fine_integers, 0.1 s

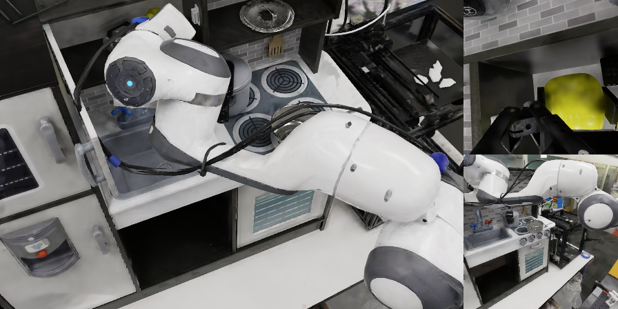R 826 315 775, 83 -33 -45, 41 91 10, 59. Camera 58 501 1399, 55 -25 -80, -41 -91 0
82567,31463,77548,4905,19871,-1685,5917

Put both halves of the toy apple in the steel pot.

79017,31163,78230,4796,19933,-1713,1870
